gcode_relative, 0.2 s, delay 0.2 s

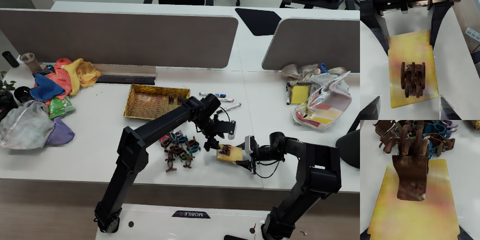R 286 -181 53, 10 91 -41, 99 -12 -2, 60. L 300 -112 125, -18 -60 -78, -97 26 3, 46. Camera -113 45 896, 56 2 -83, 5 -100 1

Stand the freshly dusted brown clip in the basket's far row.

T1 G91 G1 X0.0 Y0.0 Z0.0 A0.0 B0.0 C0.0 S21.0
T2 G91 G1 X-4.8 Y-13.3 Z-15.5 A0.6 B-0.6 C-0.4 S46.6
